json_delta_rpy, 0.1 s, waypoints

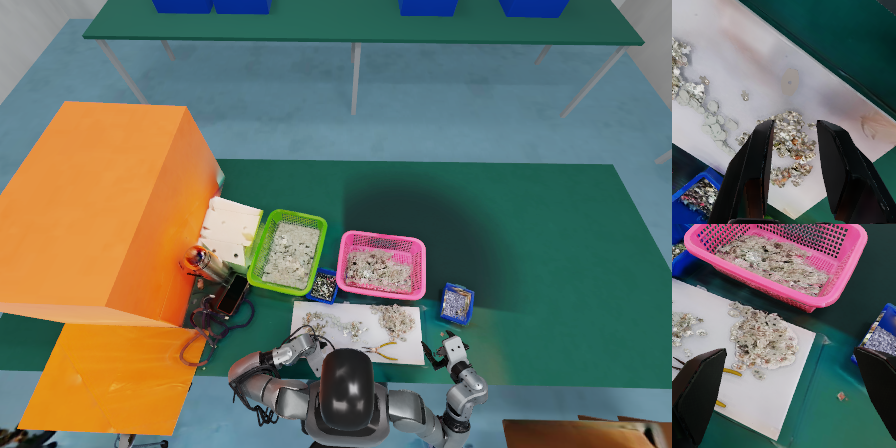R 177 -274 214, 74 32 -59, 40 -92 0, 82. L 138 103 81, 0 -19 -98, -54 83 -16, 27. Camera 74 36 1164, 46 2 -89, 5 -100 0

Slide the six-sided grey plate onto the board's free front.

{"left": {"position": {"x": -3.9, "y": -8.4, "z": -11.2}, "rotation": {"roll": 6.3, "pitch": 0.5, "yaw": -7.8}, "grip": 0.31}}
